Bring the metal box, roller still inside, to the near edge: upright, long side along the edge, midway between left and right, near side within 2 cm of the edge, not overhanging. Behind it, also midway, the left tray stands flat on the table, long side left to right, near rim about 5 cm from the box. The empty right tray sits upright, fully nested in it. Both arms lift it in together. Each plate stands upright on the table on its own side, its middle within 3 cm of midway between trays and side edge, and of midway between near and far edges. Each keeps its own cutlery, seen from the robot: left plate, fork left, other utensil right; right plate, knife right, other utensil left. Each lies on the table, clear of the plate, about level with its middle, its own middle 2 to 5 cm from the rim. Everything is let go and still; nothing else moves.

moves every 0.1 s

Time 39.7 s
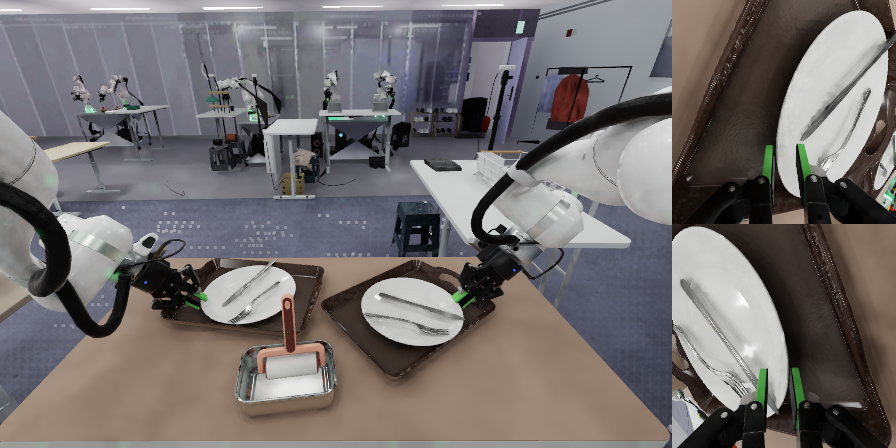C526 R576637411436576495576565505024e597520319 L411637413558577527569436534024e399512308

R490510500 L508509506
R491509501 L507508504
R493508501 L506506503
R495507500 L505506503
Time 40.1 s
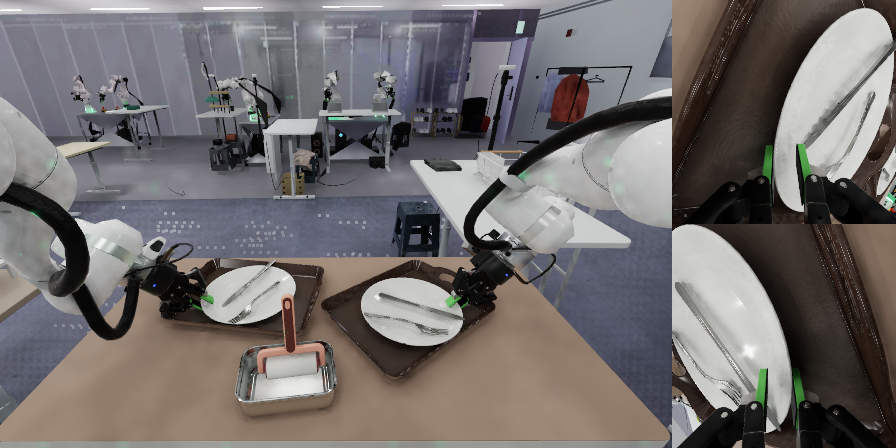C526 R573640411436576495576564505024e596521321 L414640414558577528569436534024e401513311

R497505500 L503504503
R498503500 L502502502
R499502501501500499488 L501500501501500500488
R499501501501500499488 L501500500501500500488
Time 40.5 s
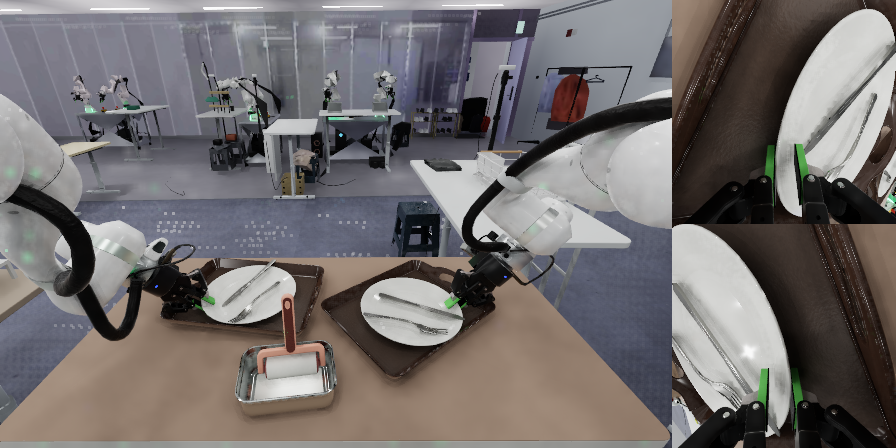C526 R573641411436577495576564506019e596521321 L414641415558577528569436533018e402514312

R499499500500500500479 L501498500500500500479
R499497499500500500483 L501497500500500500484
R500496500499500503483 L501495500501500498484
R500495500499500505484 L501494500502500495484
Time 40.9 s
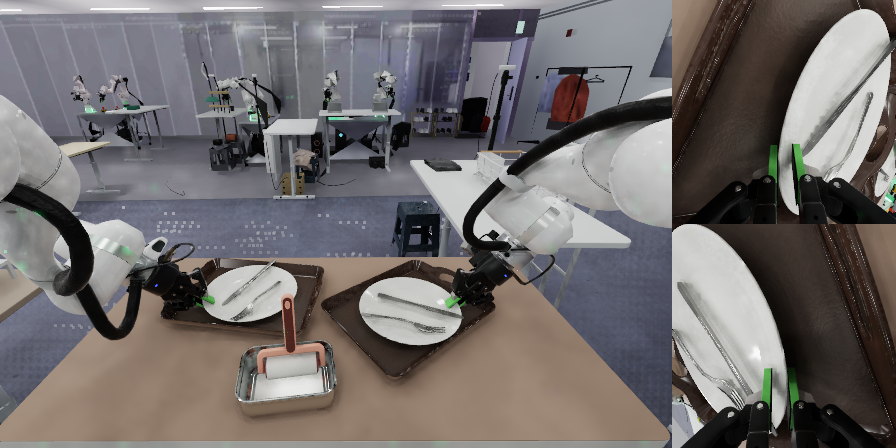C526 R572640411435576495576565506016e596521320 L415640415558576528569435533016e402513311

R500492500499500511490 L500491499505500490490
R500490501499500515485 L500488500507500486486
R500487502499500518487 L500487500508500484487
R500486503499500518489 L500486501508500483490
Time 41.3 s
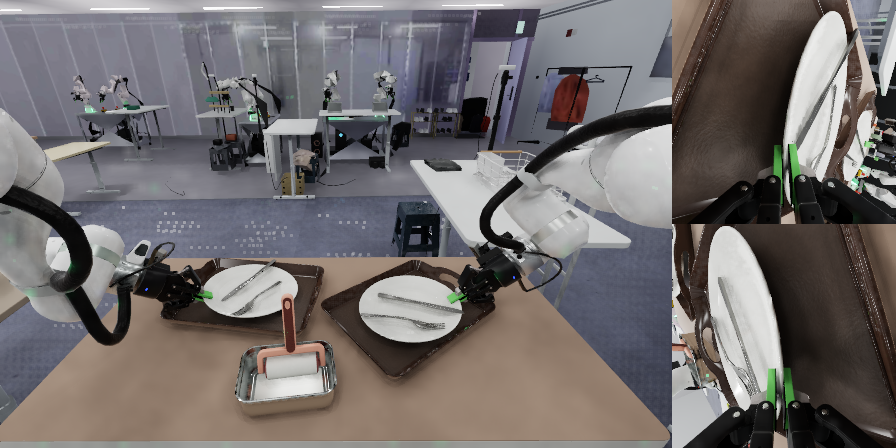C526 R572634410419558494558581504008e600524325 L415634415573558535552419526007e399514313

R500486502499500517491 L499486501508500484492
R500485502499500517493 L499485500508500485494
R499486502500500513494 L501486501506500488494
R498488502500500509494 L502487502504500492494
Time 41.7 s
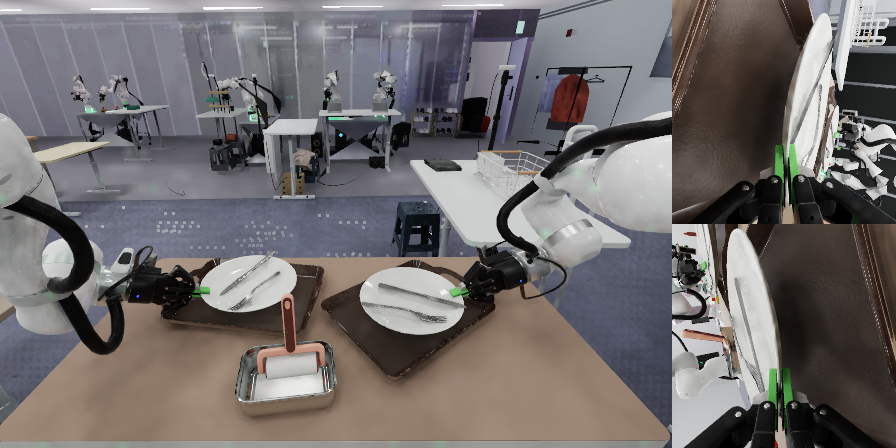C526 R572630411409541494541591503007e603528330 L415630414582541540537409518006e398516317

R497493501500500504494 L501493502502500496494
R497495500 L501494502
R500497501 L500495501
R500497501 L501495501
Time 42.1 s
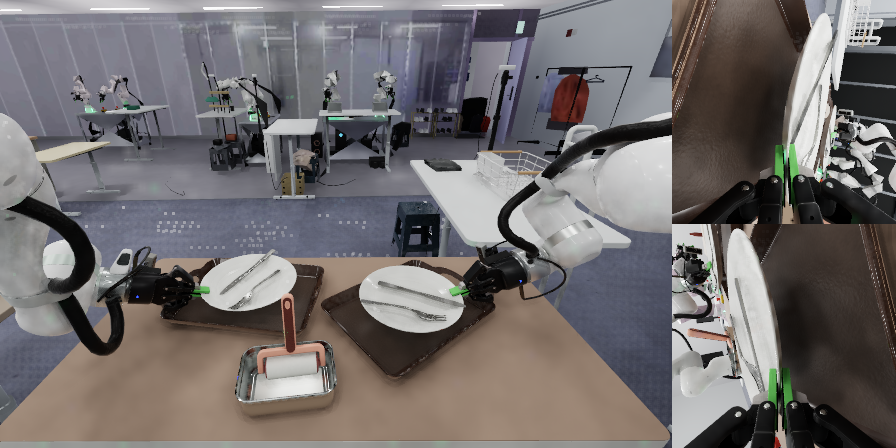C526 R572629411408539493539592503007e604528330 L415630415583539540535408518006e397516317

R499497501 L501495501
R499496501 L500496501
R499497501 L500498500
hold
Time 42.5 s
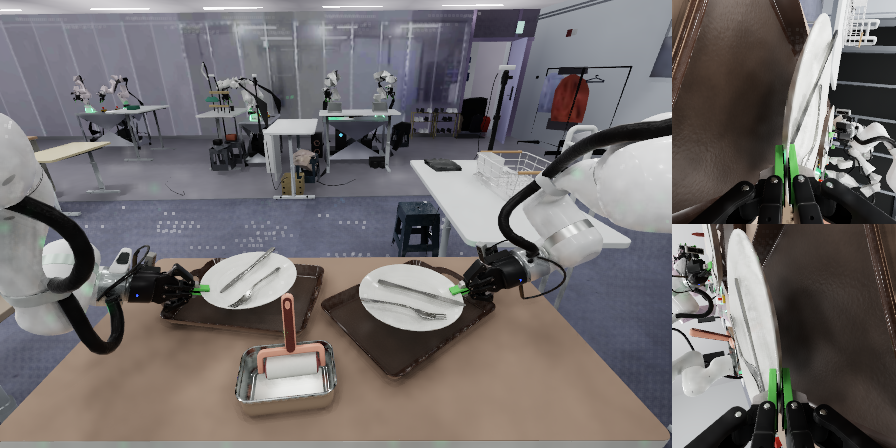C526 R572629411408538494538592503007e604528330 L415629415583538540534408517006e397516317

hold
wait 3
R504500496500501500494 L497500496
R508500491500502500494 L493500491
R517500481500504499494 L485500480
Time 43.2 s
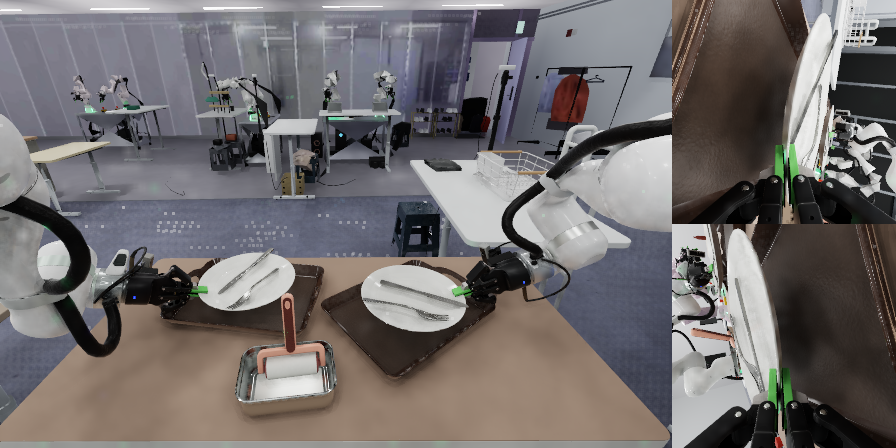C526 R574629409408538495538593502007e605527329 L413629412583538540534408517006e396515316

R522499474500505499494 L480499473
R515499480500503499494 L486499480
R514500481501503500494 L487499481
R516502479501504499494 L485501479
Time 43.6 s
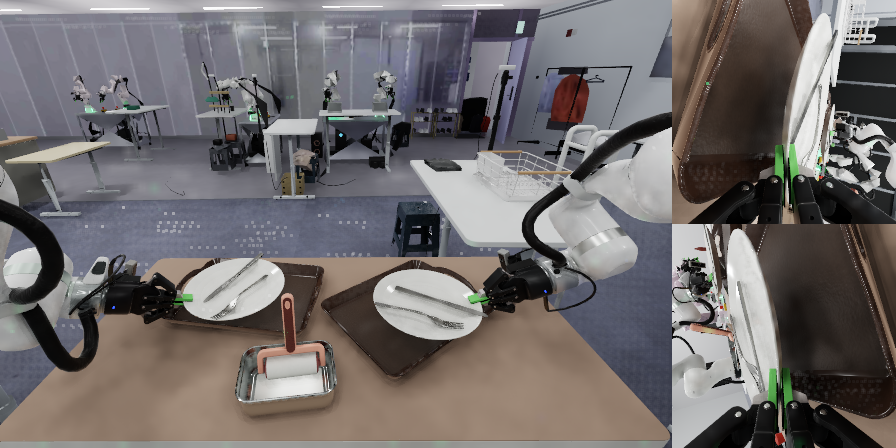C526 R581629401408538501538592499007e607522323 L407629404583538540534408517006e393513311

R523502472500506500494 L479501471
R524499471500505500494 L478498471
R522500473500505499494 L481499472
R520501473500504499494 L481501473
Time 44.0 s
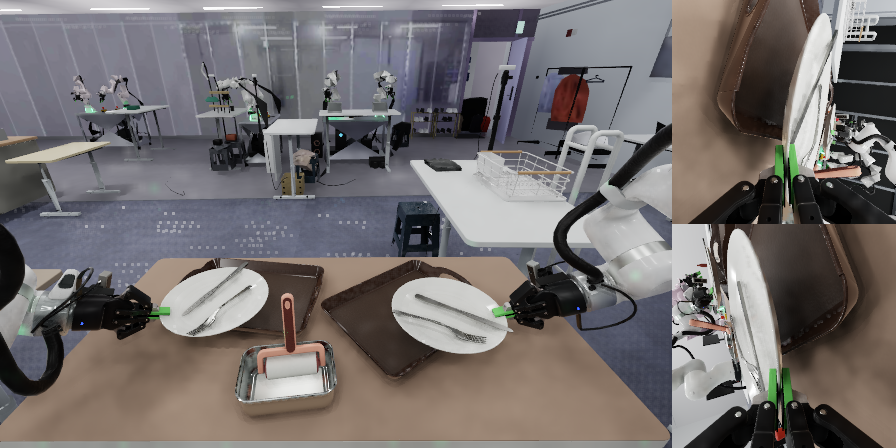C526 R592629390408538508538592496007e611518315 L398629392583538541534408517006e389512305

R521500472501505499494 L480500472
R522500472501505500494 L479499472
R521501473500505500494 L480499473
R521500473500505500494 L480500472
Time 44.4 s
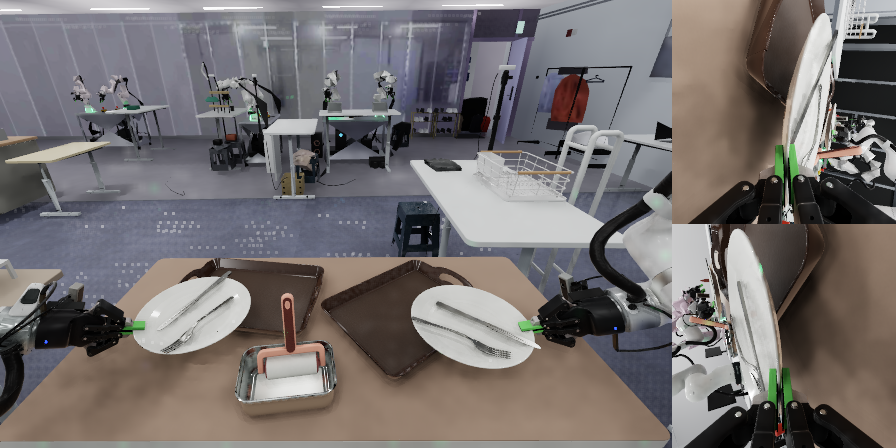C526 R601629380409538516537592493007e614515307 L390629381583538541534408517006e386511300

R522500473500504499494 L480500472
R521500472501505499494 L480500472
R521500472501505499494 L480499472
R521500472500505500494 L480500472
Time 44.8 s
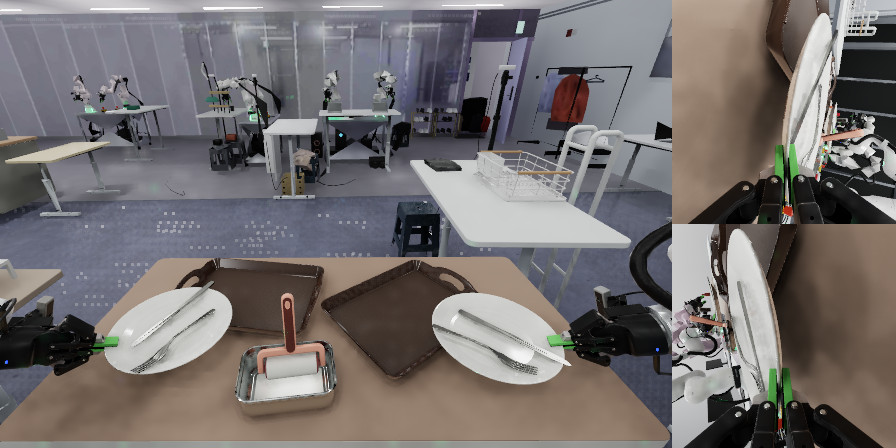C526 R611629369411539524537592490007e617513299 L382629369583538541534408517006e383510297

R521500473500504499494 L480500473
R521500473500504500494 L480499473500500501494e495499491
R520500473500504500494 L480500472e495500493
R521500473500505500494 L480499472
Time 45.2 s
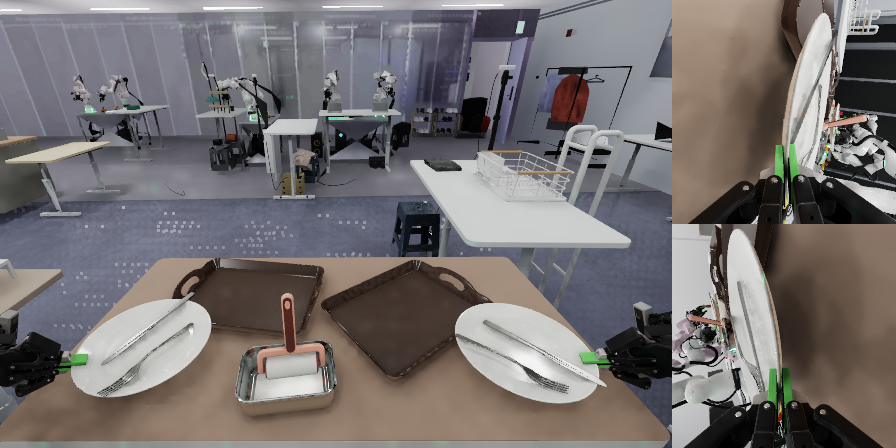C526 R621629359413539530537592487007e619512294 L374629358582539541535408517006e381510293

R521501473500505499494 L481501472
R521501472500504499494 L480503472498501500494
R517502476500503499494 L482503476
R514506480500502498494 L484506479499501502494
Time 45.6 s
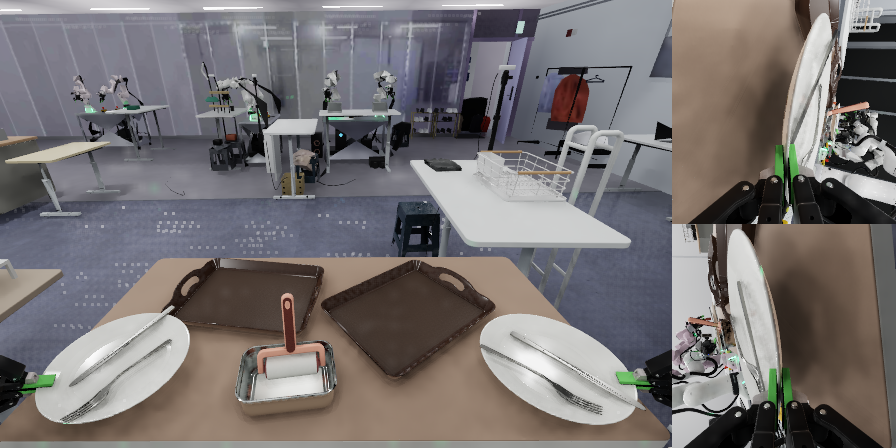C526 R630630349416540536537592484007e620512289 L366630348582540541536408517006e379511294

R511509483499501496494 L487509482498501504494
R510510486498501496494 L489510484497501504494
R506510491498501496494 L493509491498501504494
R502511494498500495494 L496510494498500504494
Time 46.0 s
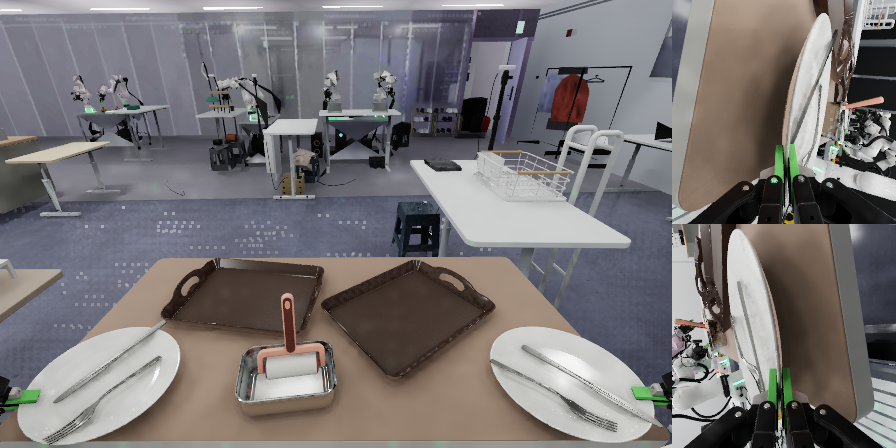C526 R634634344419546537542589481007e621512288 L362634343580546539541411519006e379511295

R501511495498499495494 L497512495497500505494
R500506497499499497494 L499508496497501503494
R501508498498499496494 L499506498497501503494
R500510498497499495494 L498509498497501505494
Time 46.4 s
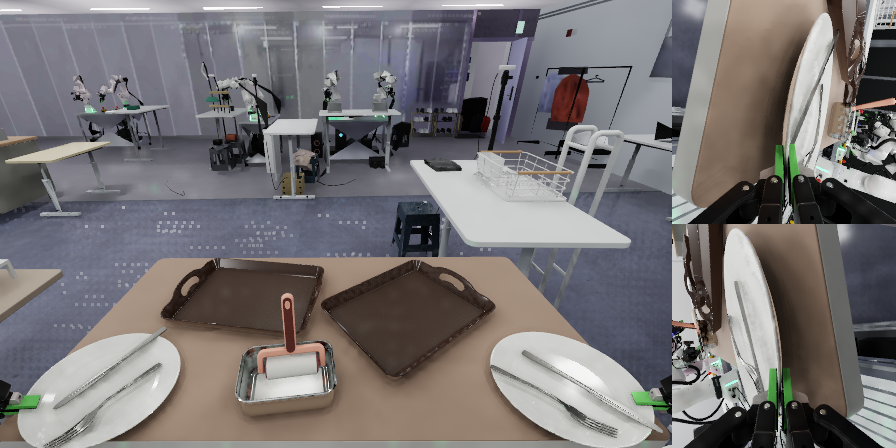C526 R634636344421550536545587480007e620511286 L362636342578550538545413521006e379510293

R500513497497500494494 L498512498497500506494
R500511497498500495493 L499511497497500505494
R500511497498499495493 L498511497497501504493
R500510498498499495492 L498511497497501504493
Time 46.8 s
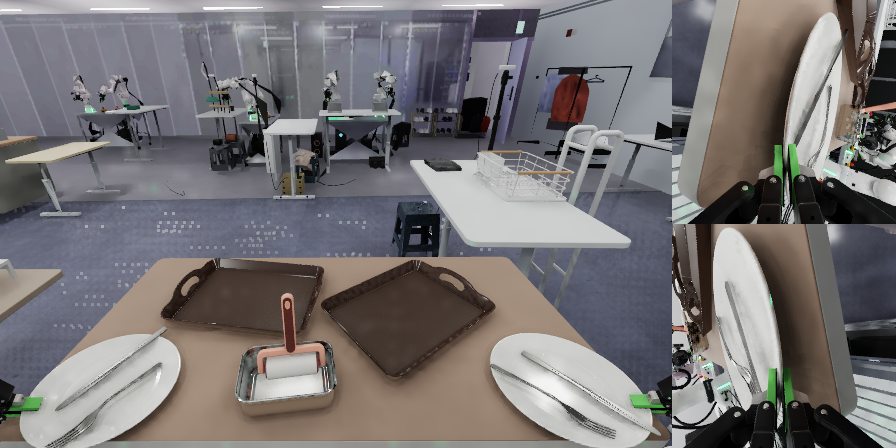C526 R634638344423553535549585478008e619511285 L362638342576553538548415523007e380510290

R500509498498499496514 L498510497497501503514
R500507497498499498510 L498508497498501503511
R500506498498499498510 L498506498498501502510
R500503499 L499503498
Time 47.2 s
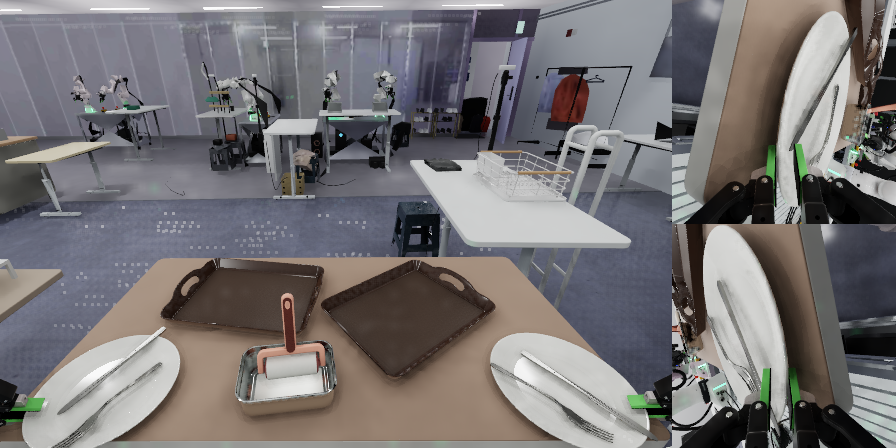C526 R634640343424555534550583477018e619511284 L362640342575555537550416523018e380510290

R501503499 L499503498
R500503498 L499503498
R500502498 L499502498
L498502499
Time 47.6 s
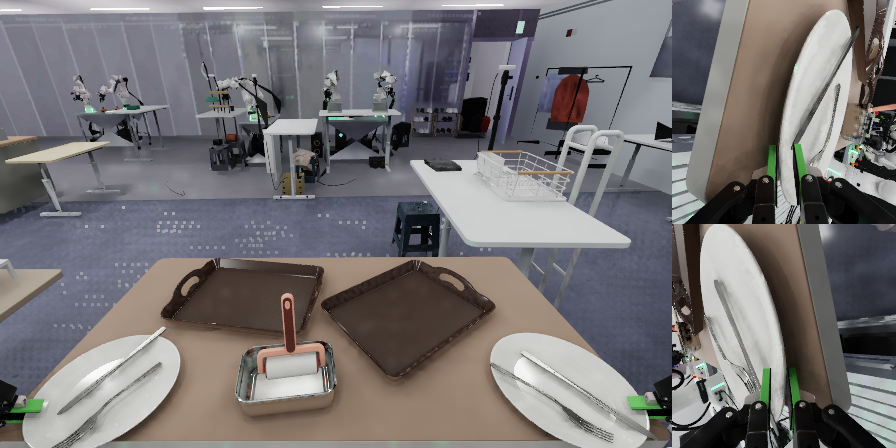C526 R634640343424556534551583477018e619511284 L362640342575555536550417524018e380510290

hold
hold
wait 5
R502499499 L498499499
R504498498 L496498498
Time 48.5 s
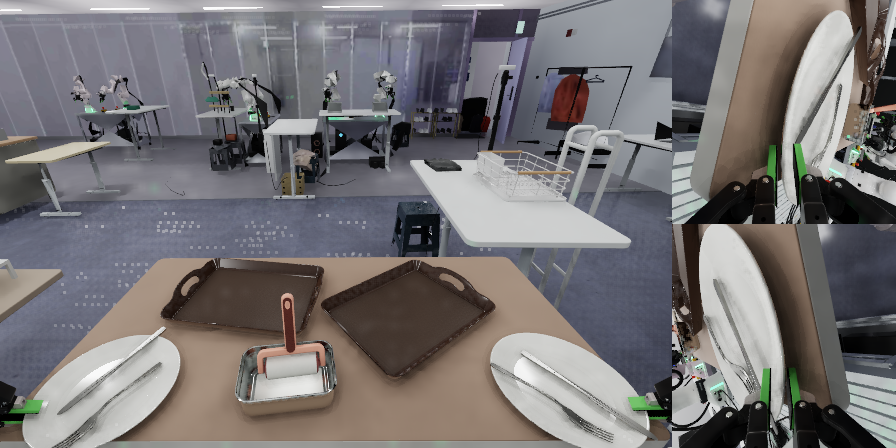C526 R634640343425557534552583477018e619511284 L361640341575556536550417524018e380510290

R509495497 L491494496
R512492495 L488492493
R512485496500498500500 L489485493501503502500
R510480498500497499500 L492480495502505504500
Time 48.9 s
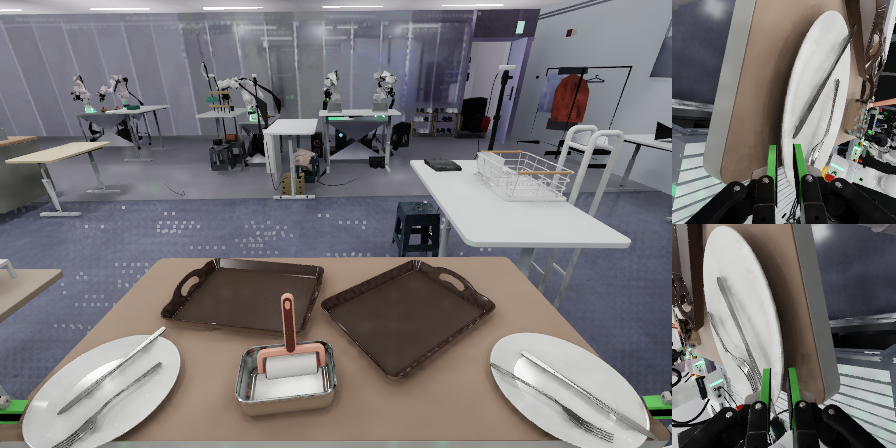C526 R639636341425557532553582478018e619511282 L357636339575557535553418521018e380510286

R504473505500495498514 L501473502503508507510
R498471508501493497514 L507472504504510509510
R492476514500491497511 L518477509505512510507
R490482518500491496500 L522484511505512511500
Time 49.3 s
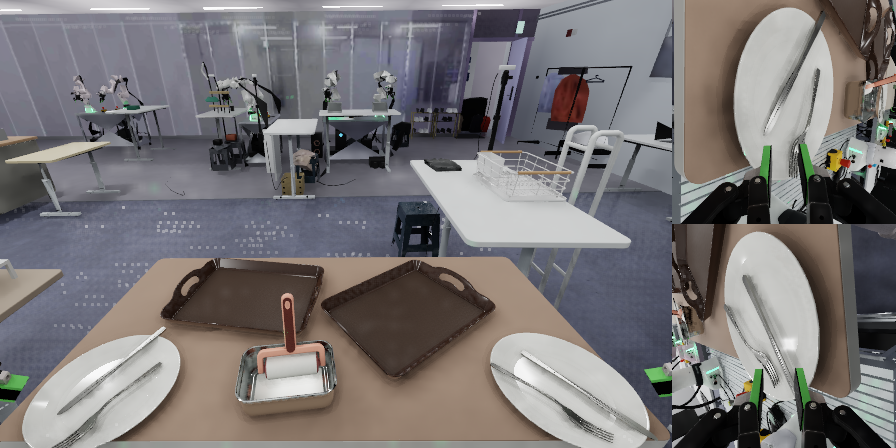C526 R638626346424560525558580485032e616510274 L361625342572564527565424506028e384510264

R489492522500491496500 L527494516504513511500
R489496523500492497500 L528497518504512511500
R493499515500496498500 L518500511503507507500
R493500516500496498500 L518499512503507507500
